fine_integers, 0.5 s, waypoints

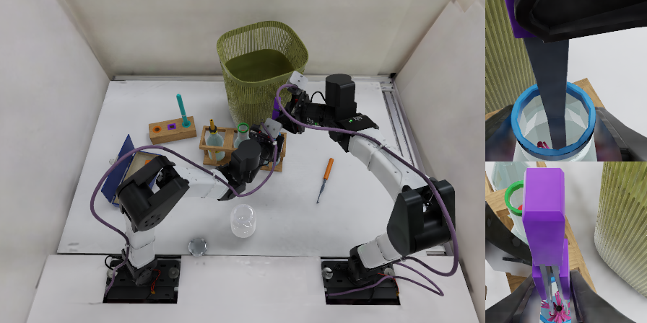R 375 -74 242, 40 86 -31, 91 -42 1, 18. L 379 -72 150, 87 -49 -8, -49 -87 0, 42. Camera -167 14 940, 50 1 -87, 0 -100 -1
37503,-7374,24176,-18000,-11602,-13107,1756,37883,-7197,15021,20142,-5345,18653,4241

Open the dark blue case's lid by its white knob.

37522,-7247,23161,-17952,-11619,-13066,1636,37897,-7190,15022,20155,-5332,18654,2722
